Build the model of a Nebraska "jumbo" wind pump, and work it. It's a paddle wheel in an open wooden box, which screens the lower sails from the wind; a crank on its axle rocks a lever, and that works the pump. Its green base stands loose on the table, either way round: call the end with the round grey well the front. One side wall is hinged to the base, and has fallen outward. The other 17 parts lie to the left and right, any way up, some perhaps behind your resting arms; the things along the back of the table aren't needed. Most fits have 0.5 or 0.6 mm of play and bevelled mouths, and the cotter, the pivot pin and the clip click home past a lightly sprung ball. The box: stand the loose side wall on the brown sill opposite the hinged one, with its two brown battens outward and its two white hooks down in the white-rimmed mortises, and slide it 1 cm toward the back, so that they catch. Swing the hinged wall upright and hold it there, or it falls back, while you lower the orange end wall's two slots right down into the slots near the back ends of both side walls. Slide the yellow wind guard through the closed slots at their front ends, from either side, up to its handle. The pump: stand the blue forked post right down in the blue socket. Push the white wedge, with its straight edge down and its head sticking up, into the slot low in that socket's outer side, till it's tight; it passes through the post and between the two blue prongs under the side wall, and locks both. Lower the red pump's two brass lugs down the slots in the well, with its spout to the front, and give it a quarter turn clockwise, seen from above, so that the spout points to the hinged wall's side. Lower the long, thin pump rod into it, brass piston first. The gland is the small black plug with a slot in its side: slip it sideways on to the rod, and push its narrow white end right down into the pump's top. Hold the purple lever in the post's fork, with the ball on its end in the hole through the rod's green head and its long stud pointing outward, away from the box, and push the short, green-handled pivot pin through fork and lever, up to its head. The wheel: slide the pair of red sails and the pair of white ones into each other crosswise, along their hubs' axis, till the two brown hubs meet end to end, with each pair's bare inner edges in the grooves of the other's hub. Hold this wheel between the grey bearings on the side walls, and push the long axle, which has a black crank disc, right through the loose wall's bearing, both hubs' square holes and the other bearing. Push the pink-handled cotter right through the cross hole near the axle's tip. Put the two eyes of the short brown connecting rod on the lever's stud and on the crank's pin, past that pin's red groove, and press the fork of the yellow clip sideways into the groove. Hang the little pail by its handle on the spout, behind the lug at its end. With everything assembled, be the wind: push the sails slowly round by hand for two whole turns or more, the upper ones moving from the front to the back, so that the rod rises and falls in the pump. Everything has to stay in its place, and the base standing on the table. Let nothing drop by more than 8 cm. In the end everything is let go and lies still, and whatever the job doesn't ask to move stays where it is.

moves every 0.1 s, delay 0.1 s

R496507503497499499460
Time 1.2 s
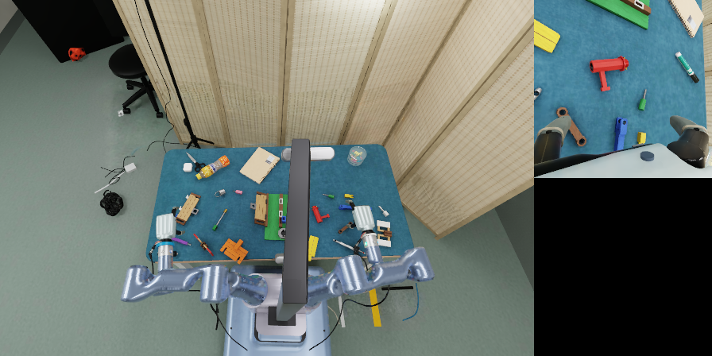C560 R591805375458578547496447584100e626742300 L395801367524581554475452584100e391732289

R492514506494498497460
R486521509490496496460
R484525510488495496469
R482529511487495495480
R482530512486495494500
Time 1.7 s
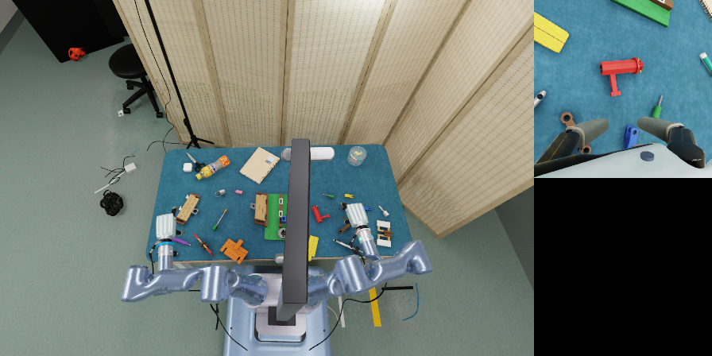C560 R586814379462586533488460591028e625740306 L395801367524581554475452584100e391732289

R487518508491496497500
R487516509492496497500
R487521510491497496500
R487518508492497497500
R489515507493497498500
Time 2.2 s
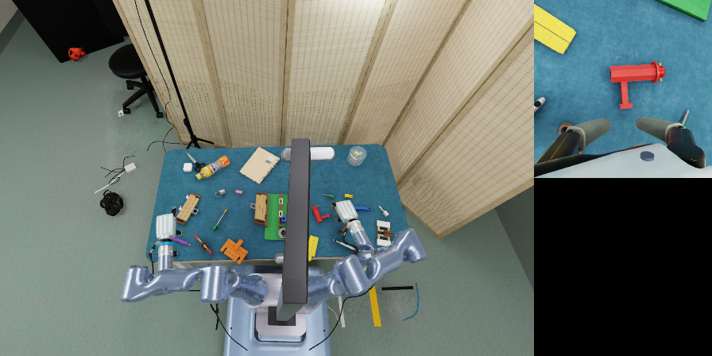C560 R579825383468593515479477595026e621739315 L395801367524581554475452584100e391732289

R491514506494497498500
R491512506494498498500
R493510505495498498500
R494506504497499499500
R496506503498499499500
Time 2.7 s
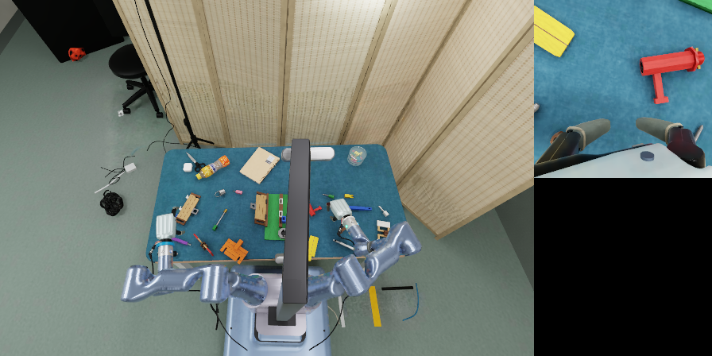C560 R575831385471596505475488596026e618738321 L395801367524581554475452584100e391732289

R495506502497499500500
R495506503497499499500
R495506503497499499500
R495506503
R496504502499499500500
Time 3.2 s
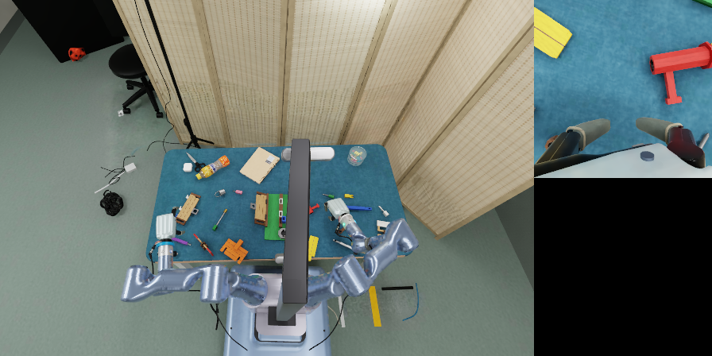C560 R574834386473596500473492596026e617738324 L395801367524581554475452584100e391732289

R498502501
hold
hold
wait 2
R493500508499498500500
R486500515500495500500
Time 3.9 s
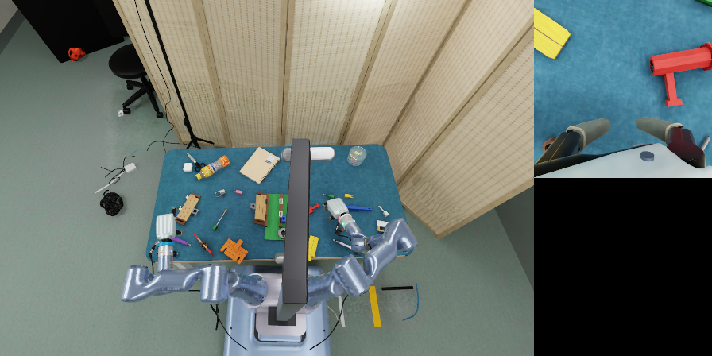C560 R573835387473596499472494596026e616739325 L395801367524581554475452584100e391732289

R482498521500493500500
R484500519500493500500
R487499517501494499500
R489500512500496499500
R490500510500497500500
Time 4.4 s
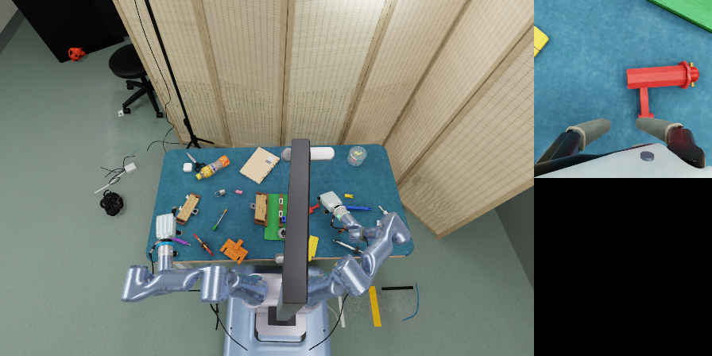C560 R566835395474596496463494593026e612739330 L395801367524581554475452584100e391732289

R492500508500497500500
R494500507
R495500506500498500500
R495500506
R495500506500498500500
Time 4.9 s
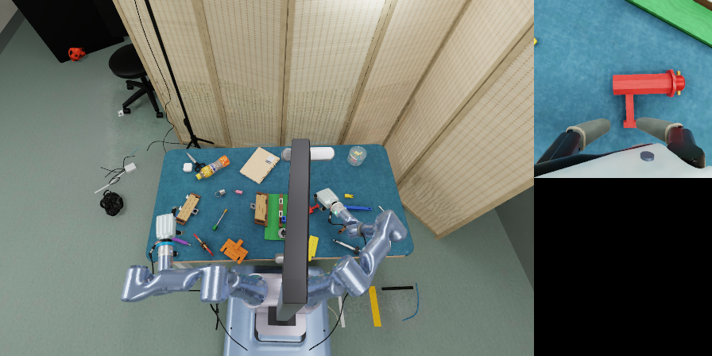C560 R562835399474597495459494591026e609739333 L395801367524581554475452584100e391732289

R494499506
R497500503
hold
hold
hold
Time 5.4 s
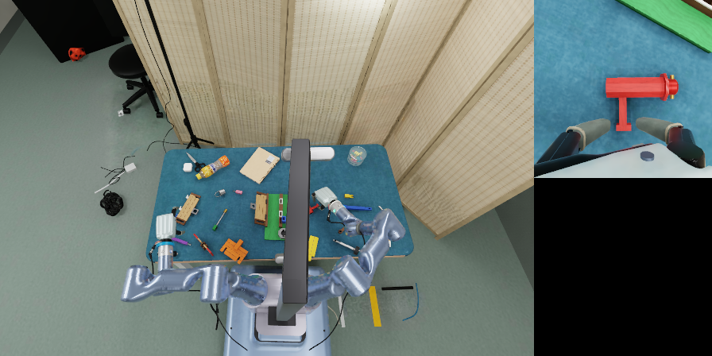C560 R561835401474596495458494590026e608740334 L395801367524581554475452584100e391732289

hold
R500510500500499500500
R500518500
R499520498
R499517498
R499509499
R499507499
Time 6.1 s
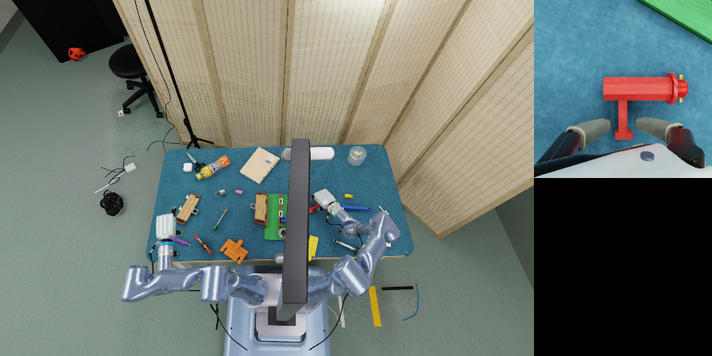C560 R560842401474596494457494590026e606746334 L395801367524581554475452584100e391732289

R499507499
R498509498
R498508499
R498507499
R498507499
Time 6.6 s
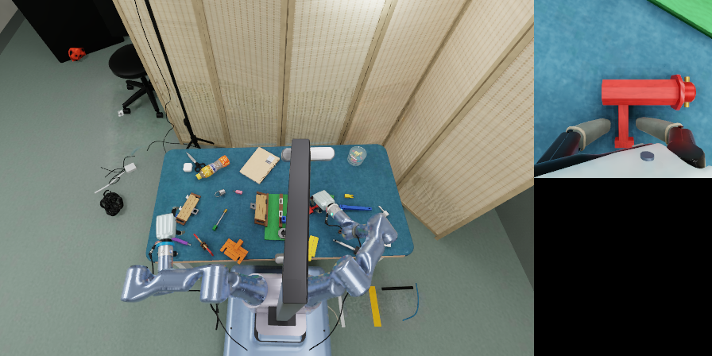C560 R560846401474596494457494590026e605749334 L395801367524581554475452584100e391732289

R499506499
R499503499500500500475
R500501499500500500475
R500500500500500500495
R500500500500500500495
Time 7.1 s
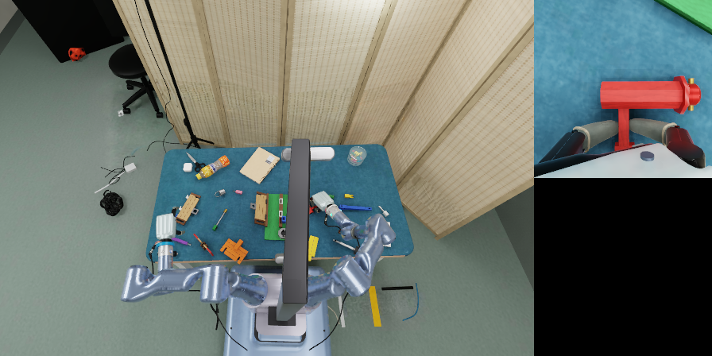C560 R559847400474596494457494590009e605749334 L395801367524581554475452584100e391732289

R500500499500500500495
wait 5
R500494500
R500488500
R501479501
R500472503
R500480503
R500492503
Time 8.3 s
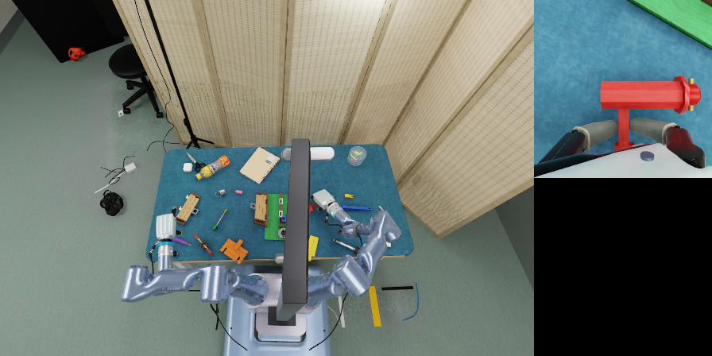C560 R559840400474596494457494590009e607744334 L395801367524581554475452584100e391732289

hold
hold
R498496498497503502495
R497492496495505504495
R495488494492508506495
R495487493490510507495
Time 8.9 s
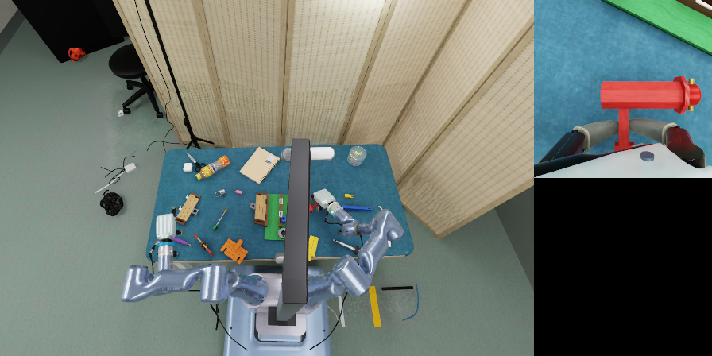C560 R559837399471595490462498592009e608740334 L395801367524581554475452584100e391732289

R492487491489511509495
R492488491489512509495
R492490490488512508495
R491491489488512508495
R491493488488511508495
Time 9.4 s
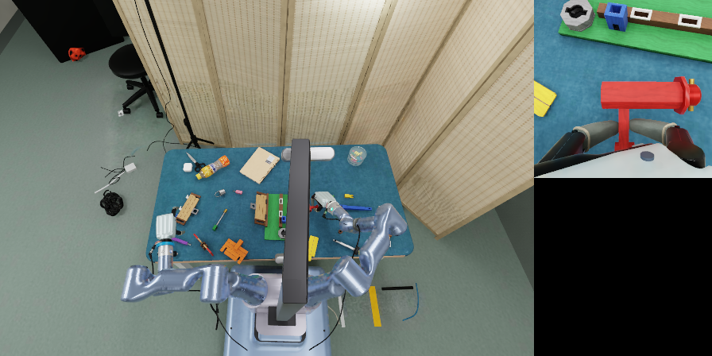C560 R555832393453586479483515597009e606730337 L395801367524581554475452584100e391732289

R491494487488511509495
R491495488488512508495
R490496487488512508495
R488496487488511508495
R489497487488511508495
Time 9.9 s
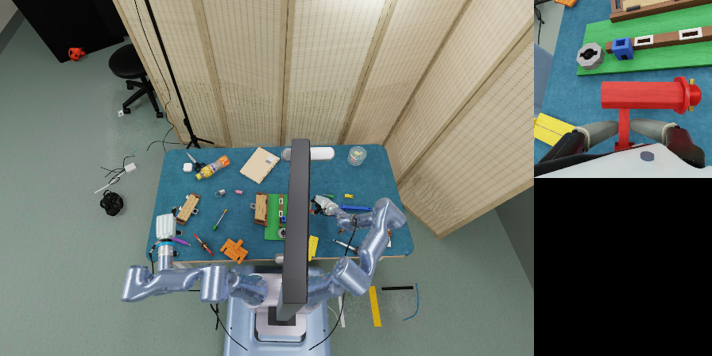C560 R550830387438573473498533594009e604724339 L395801367524581554475452584100e391732289

R489496487488512509495
R488497487488512509495
R488497486488511508495
R487496486488511508495
R487496487487512508495
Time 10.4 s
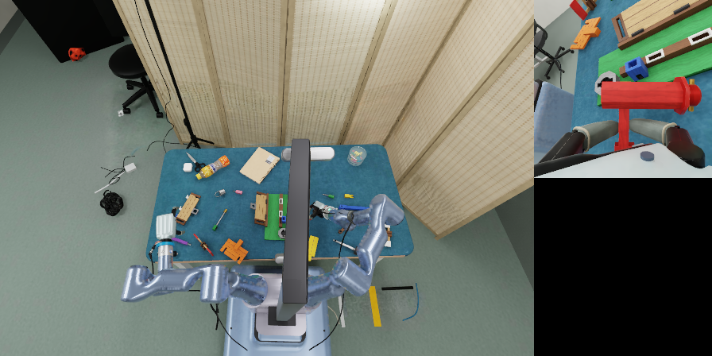C560 R545828380422557474511553584009e600719341 L395801367524581554475452584100e391732289

R486496487488512508495
R486495487488511509495
R486495486488511509495
R486495487488512508495
R485494487488511508495
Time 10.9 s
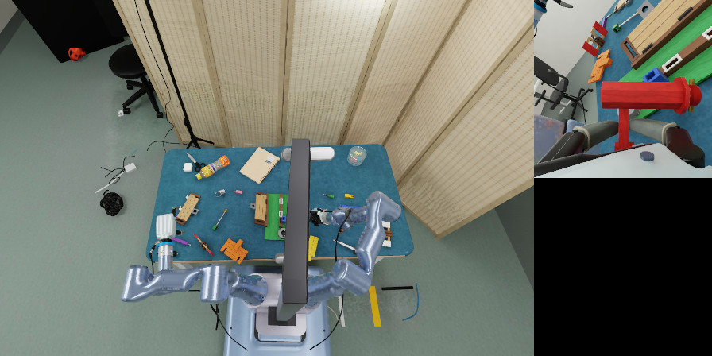C560 R538826372409538483519574565009e596715342 L395801367524581554475452584100e391732289

R484494487488511509495
R485494488488512509495
R484495488488512508495
R484495488488511508495
R484496488488511509495
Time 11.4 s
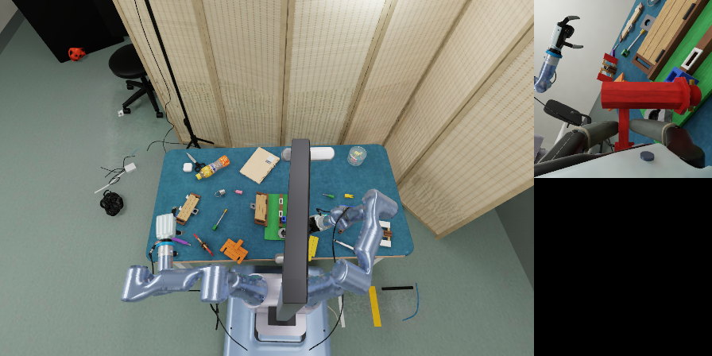C560 R531824367403523495519587545009e593713344 L395801367524581554475452584100e391732289

R483497487487511509495
R483497488487511509495
R483498489488511509495
R484500491488511508495
R485501492489510507495
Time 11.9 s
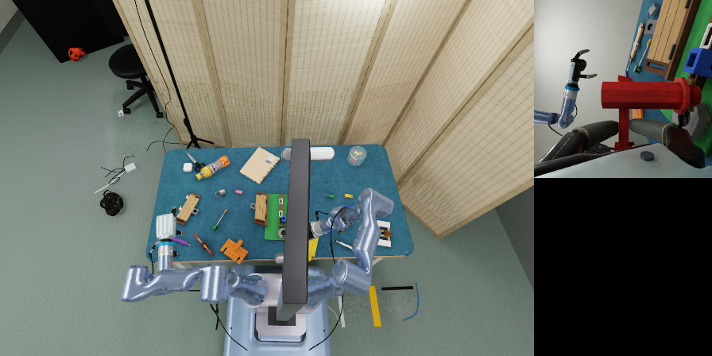C560 R523822361401509512512597521009e591714345 L395801367524581554475452584100e391732289

R489500494493507505495
R491501495494506505495
R491502496494506505495
R491502496495505504495
R493501497496504503495
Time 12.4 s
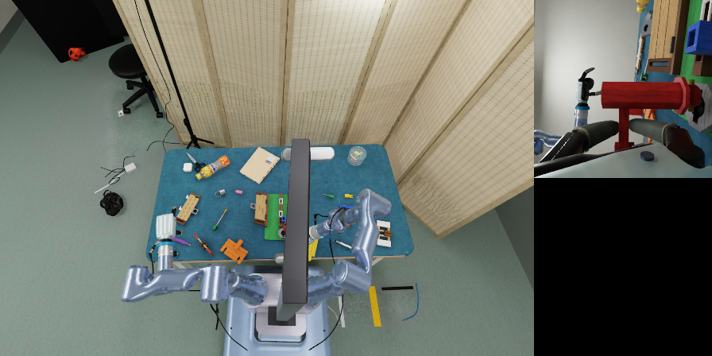C560 R518823358403503523505600508009e590717346 L395801367524581554475452584100e391732289

R493502497495504503495
R493502497495505504495
R494502497496504503495
R497501499498502502495
hold
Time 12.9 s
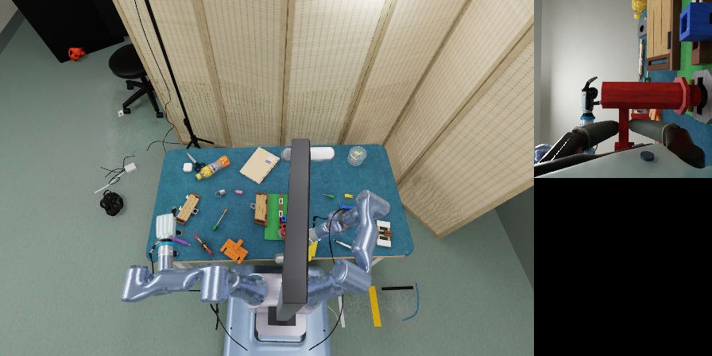C560 R516824357405501530501600500009e590720346 L395801367524581554475452584100e391732289

hold
hold
hold
R499501499
R499502498501500500495
R499502499e509508496
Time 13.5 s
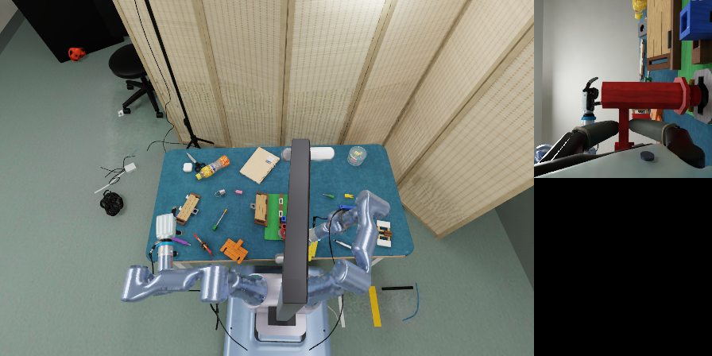C560 R515824357405500530500600500009e591721346 L395801367524581554475452584100e391732289

hold
hold
hold
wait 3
R499502500
R499504500501501501495
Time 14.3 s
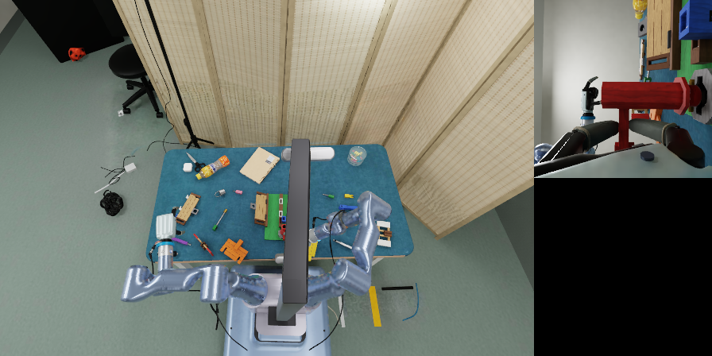C560 R515825356405500530500600501009e592723346 L395801367524581554475452584100e391732289

R500506500e506510498
R501507500
R500506500
R500506500
R500506500
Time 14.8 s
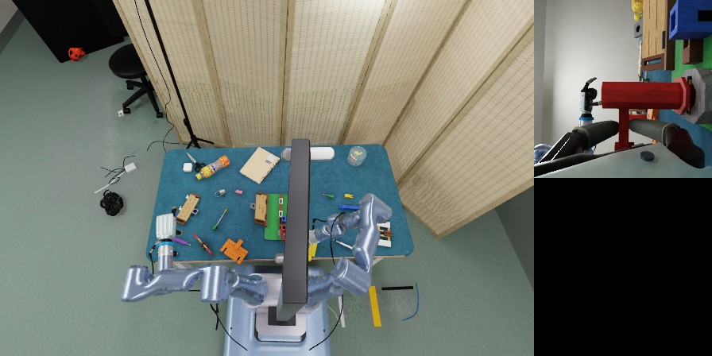C560 R515828356405499531499600501009e594727345 L395801367524581554475452584100e391732289

R500506500
R500503500
hold
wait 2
R500500500500499500516
R500500500500499500516
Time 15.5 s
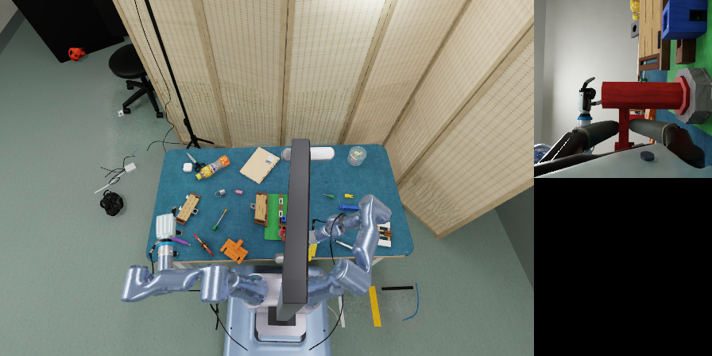C560 R515829356405499531499600502009e594729345 L395801367524581554475452584100e391732289

R500501500500500500511
hold
hold
hold
R506500498
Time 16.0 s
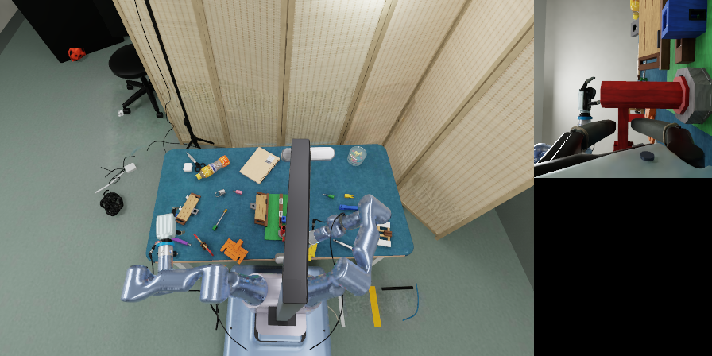C560 R515829356405499530499600501015e594729345 L395801367524581554475452584100e391732289

R512500496
R510499497
R509500497
R508499497
R510500497
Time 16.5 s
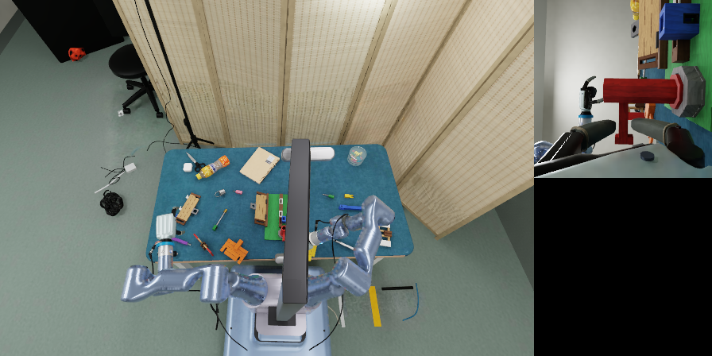C560 R519829355405499530499600502015e597728343 L395801367524581554475452584100e391732289

R508500497
R508500497
R508500497
R507500497
R504500498
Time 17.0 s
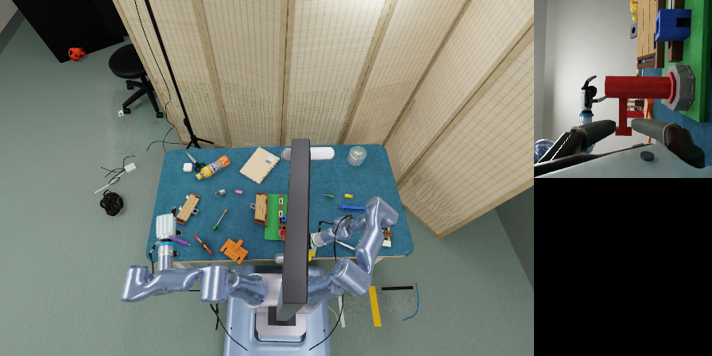C560 R522830354405499530499600502015e599728342 L395801367524581554475452584100e391732289

R502499499
hold
hold
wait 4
R500499500499504503512
R499497500498507506512
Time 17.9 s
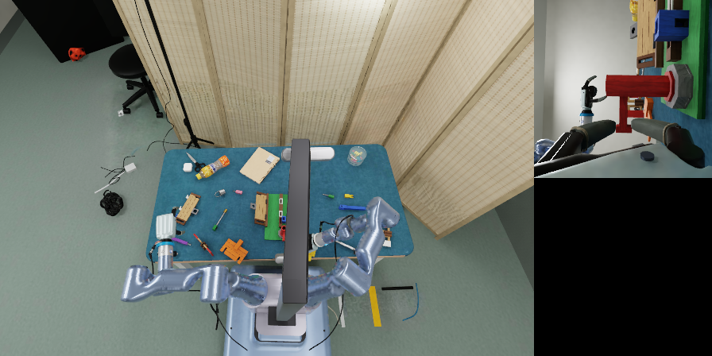C560 R523829354405498532498600501019e602729340 L395801367524581554475452584100e391732289

R498495500497511509508
R498494500496512510500
R498494499496513511500
R498494500497513511500
R498494500497512510500
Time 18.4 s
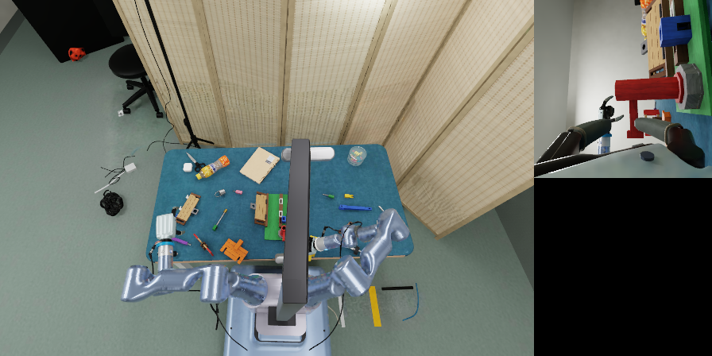C560 R523826354415485551481598497024e612737330 L395801367524581554475452584100e391732289

R499495501497510508500
R499497501498507506500
R499497500499505504500
R496498501499503502500
R493500501
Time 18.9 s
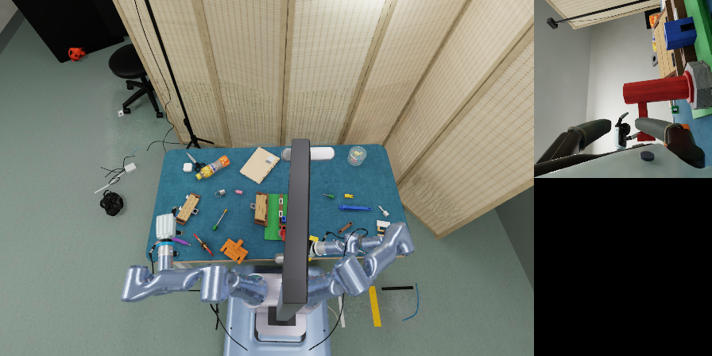C560 R523825354423480560472596497024e616744322 L395801367524581554475452584100e391732289

R492500501
R492500501
R490500501
R487500501
R486499501
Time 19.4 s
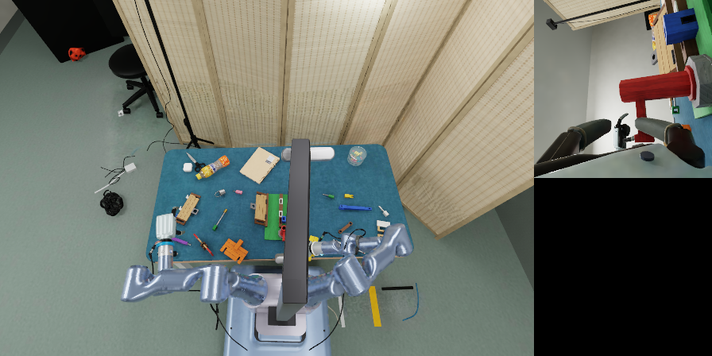C560 R519825354423480561472596497024e616747322 L395801367524581554475452584100e391732289

R486500503
R487500505
R487500506
R489500508
R490500510
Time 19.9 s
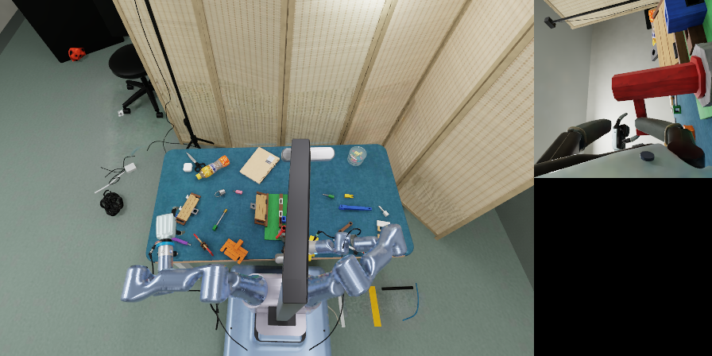C560 R512825355423480561472596496024e613751324 L395801367524581554475452584100e391732289

R491500511
R493500510
R495500508
R497500508
R497500508
